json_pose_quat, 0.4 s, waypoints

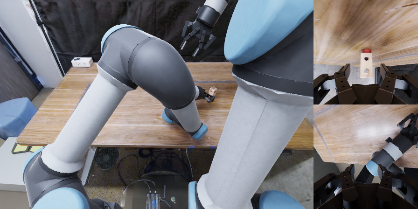R 560 -102 338, -25 45 -86, -25 -88 -40, 50. L 587 -253 60, 49 -72 -50, 82 57 -1, 62. Camera -39 28 630, 69 1 -72, 1 -100 -1
{"right": {"position": [0.560, -0.102, 0.338], "rotation": [0.222, -0.959, 0.095, 0.152], "gripper": 0.050}, "left": {"position": [0.587, -0.253, 0.060], "rotation": [0.443, 0.399, 0.767, -0.236], "gripper": 0.062}}

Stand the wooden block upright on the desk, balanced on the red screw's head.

{"left": {"position": [0.567, -0.221, 0.087], "rotation": [0.448, 0.397, 0.765, -0.237]}}
